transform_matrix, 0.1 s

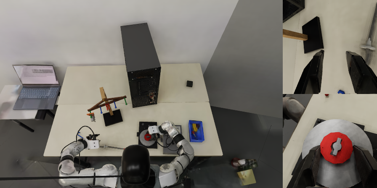R 264 -62 53, -19 73 -66, 97 25 0, 46. L 239 257 117, 54 -50 -67, -81 -9 -58, 32. Camera -83 -37 1147, 53 2 -85, -1 -100 -3
right matrix: -0.168 0.967 -0.191 0.264 0.636 0.254 0.729 -0.062 0.753 0.001 -0.658 0.053; gripper: 0.046
left matrix: -0.231 -0.808 0.542 0.239 -0.860 -0.091 -0.502 0.257 0.455 -0.582 -0.674 0.117; gripper: 0.032

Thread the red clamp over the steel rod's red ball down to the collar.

right matrix: -0.254 0.927 -0.275 0.266 0.608 0.374 0.700 -0.064 0.752 0.011 -0.659 0.053; gripper: 0.001
left matrix: -0.194 -0.903 0.382 0.232 -0.882 -0.010 -0.471 0.251 0.429 -0.429 -0.795 0.099
